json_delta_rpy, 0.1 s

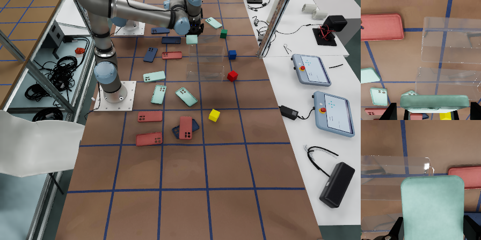R 501 -40 211, -1 34 -94, -100 -1 0, 73. L 499 17 235, 1 -58 -81, 100 1 0, 88. Camera 431 -1136 1006, -1 50 -87, 100 -1 -1

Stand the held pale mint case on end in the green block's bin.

{"right": {"grip": 0.62}, "left": {"grip": 0.57}}
